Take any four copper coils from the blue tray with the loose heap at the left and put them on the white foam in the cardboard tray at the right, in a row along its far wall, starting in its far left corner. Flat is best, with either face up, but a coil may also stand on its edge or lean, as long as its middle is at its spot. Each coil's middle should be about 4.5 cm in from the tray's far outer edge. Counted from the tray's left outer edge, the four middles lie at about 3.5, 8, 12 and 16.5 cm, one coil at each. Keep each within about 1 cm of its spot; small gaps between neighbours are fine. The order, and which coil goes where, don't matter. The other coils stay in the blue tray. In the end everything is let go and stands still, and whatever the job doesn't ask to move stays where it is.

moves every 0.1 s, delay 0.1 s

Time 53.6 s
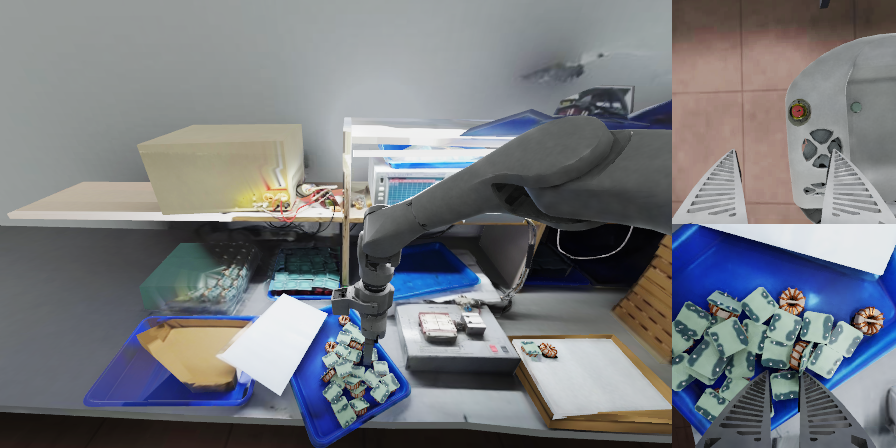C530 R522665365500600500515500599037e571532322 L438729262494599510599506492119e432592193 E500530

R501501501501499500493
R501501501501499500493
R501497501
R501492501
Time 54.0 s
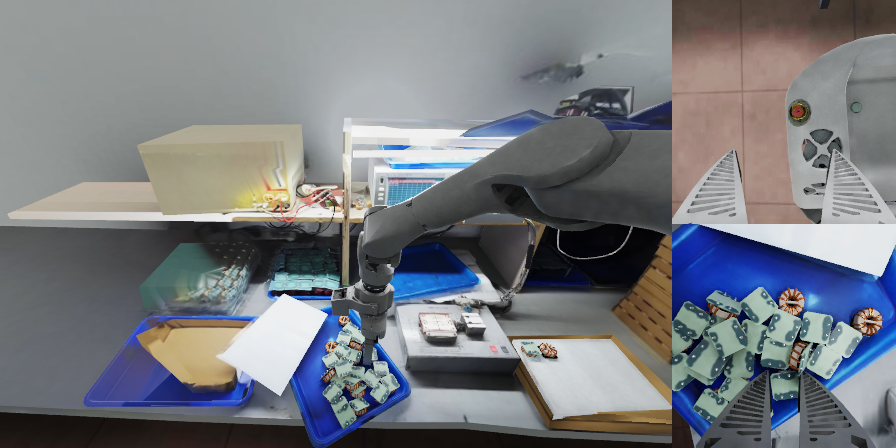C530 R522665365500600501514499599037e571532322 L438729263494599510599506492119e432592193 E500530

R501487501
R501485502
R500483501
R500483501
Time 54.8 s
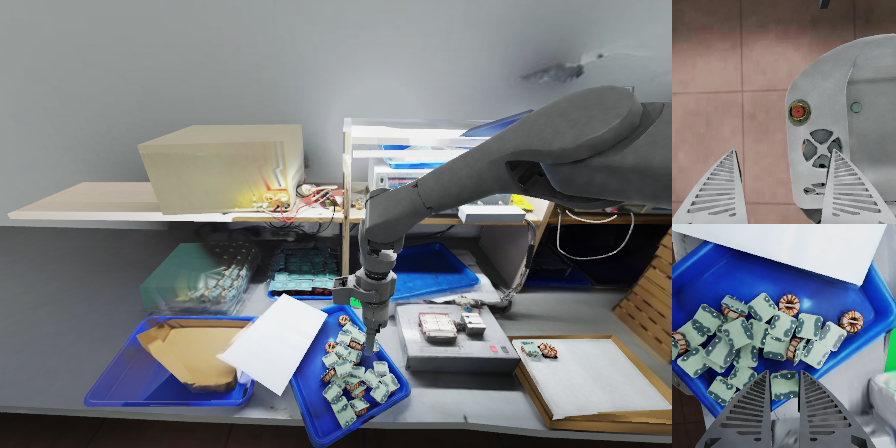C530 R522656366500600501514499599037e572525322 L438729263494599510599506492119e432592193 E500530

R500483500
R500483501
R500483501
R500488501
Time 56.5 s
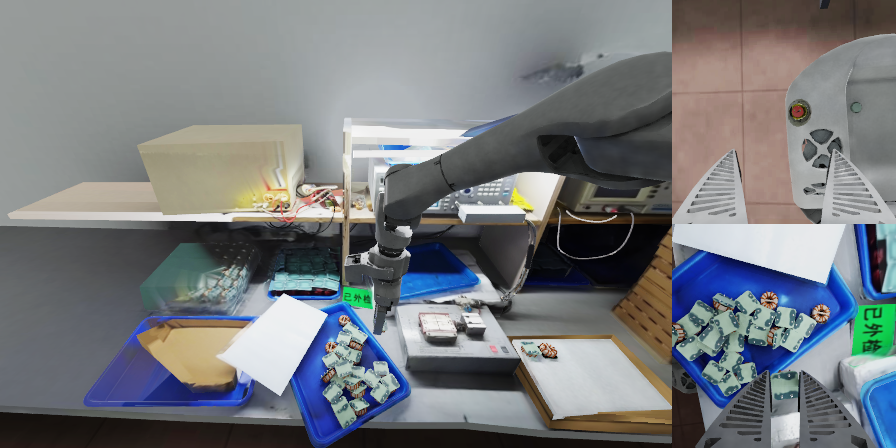C530 R534644380496600507516494599037e584519318 L438729263494599510599506492119e432592193 E500530

R600472558509503504490e558496476
R618473542507501502490e561498468
R630478518504500500490e560502462
R635487493501500498490e557506456
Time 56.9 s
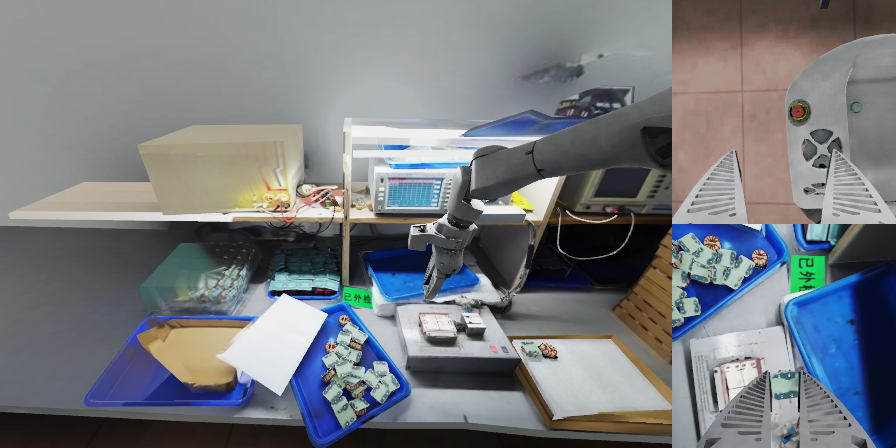C530 R579634396494599515517486598037e605519307 L438729263494599510599506492119e432592193 E500530

R633496467498500497490e552510452
R622504447495499497490e544512451
R605510435492499497490e535514455
R583513434492499498490e525514462
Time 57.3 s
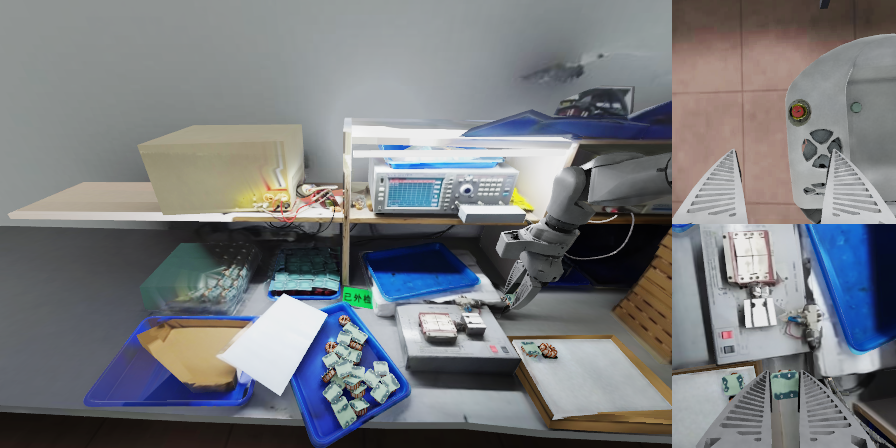C530 R628635377499600508514493599037e622522291 L438729263494599510599506492119e432592193 E500530

R560513443493500498490e518511469
R535508463495500499490e510507481
R514503485e504503493
R506501496
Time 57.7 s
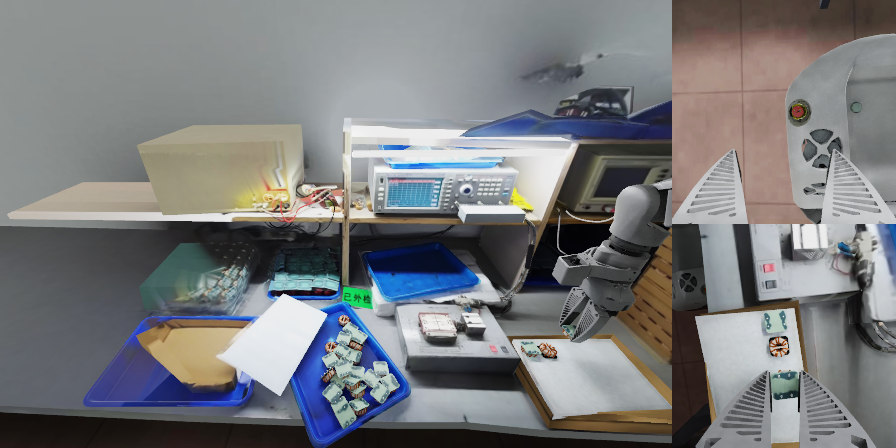C530 R644638361500600501515499599037e628526282 L438729263494599510599506492119e432592193 E500530

R503501498
R503501498
R503501498
R503502498
R502501498
R501501498
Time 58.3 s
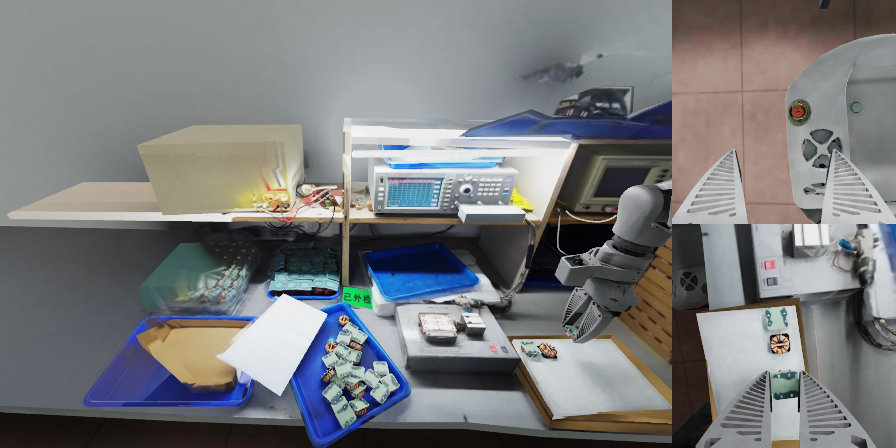C530 R644639361500600500514500599037e628526281 L438729263494599510599506492119e432592193 E500530

hold
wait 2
R500506500
R499512501
R498516501
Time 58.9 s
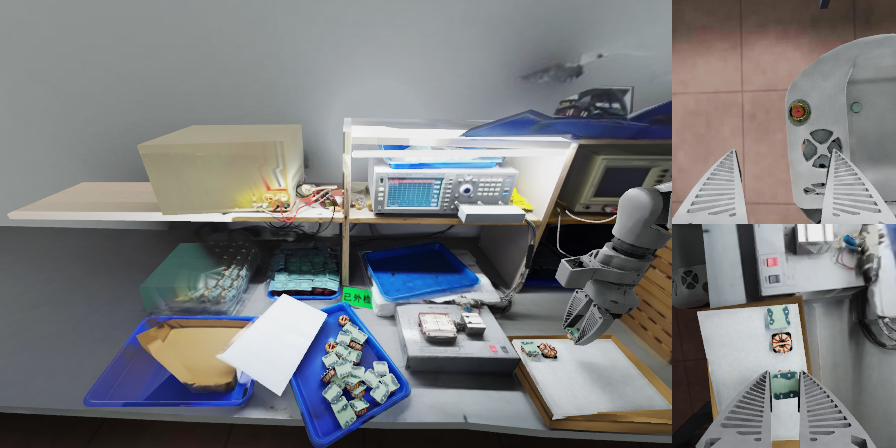C530 R645641360501600500514500599037e628527282 L438729263494599510599506492119e432592193 E500530

R497516502
R496515502
R496515502
R496515503
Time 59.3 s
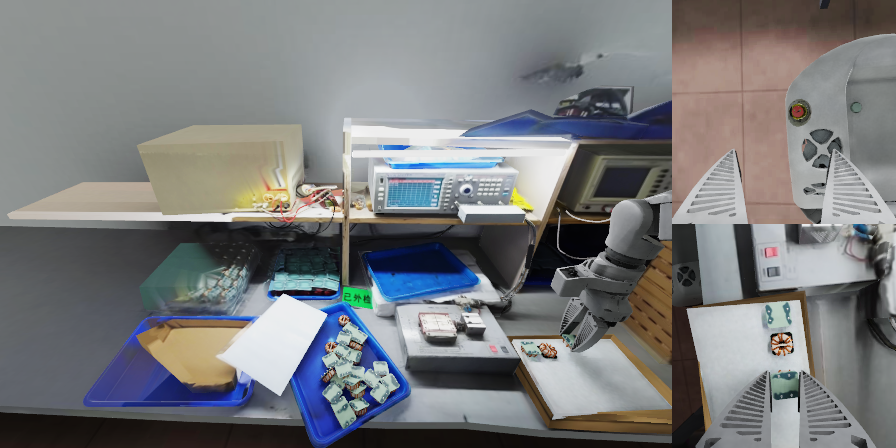C530 R645647360501600500514500599037e627529283 L438729263494599510599506492119e432592193 E500530

R496514502
R497513501
R497510502
R497507502
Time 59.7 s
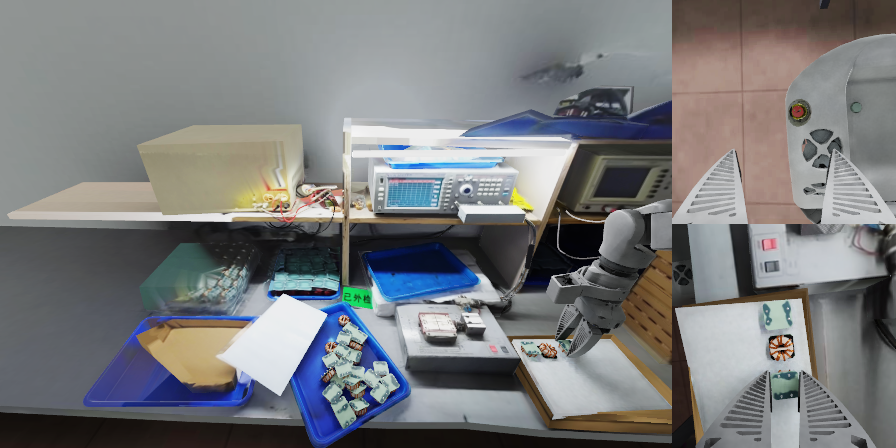C530 R644652360501600499514500599037e627531285 L438729263494599510599506492119e432592193 E500530

R497505502
R497503503
R497502503
R497501503
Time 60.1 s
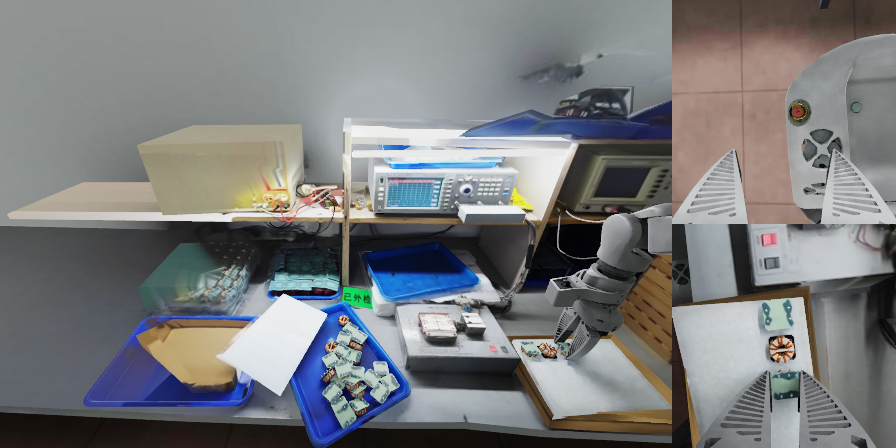C530 R644653360501600499514501599037e626532285 L438729263494599510599506492119e432592193 E500530

R497501503
R497500503
R497500503
R498500502
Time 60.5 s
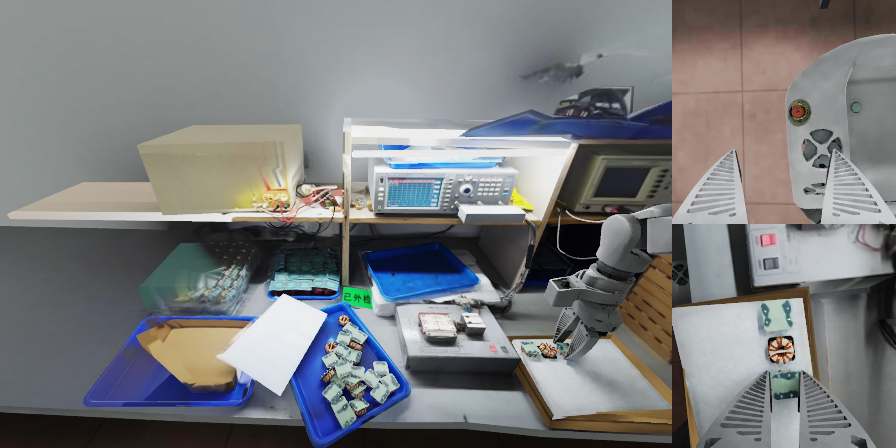C530 R644653361501600500514500599037e626532285 L438729263494599510599506492119e432592193 E500530

R499500501501500500514
R500500501501500500508
R501500500500500500505
R502500499
